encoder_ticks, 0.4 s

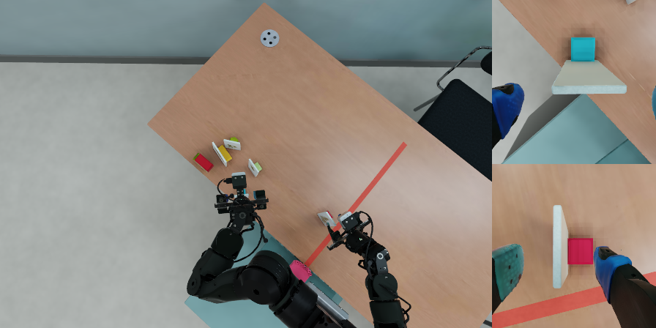R joints 26 21 -54 84 32 28 -42, 261 39 127, 15 64 -76, 95 -29 -6, 45. L joints 42 -22 -35 123 -37 34 71, 118 335 161, 24 25 -94, 73 -69 0, 83. Camera 66 272 1277, 13 11 -99, 65 -76 0
2349,2290,1433,2999,2415,2362,1569,45,2527,1792,1653,3448,1624,2433,2859,83

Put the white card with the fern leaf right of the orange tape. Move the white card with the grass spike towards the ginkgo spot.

2374,2241,1361,2866,2370,2353,1677,39,2461,1852,1686,3356,1678,2377,2810,79
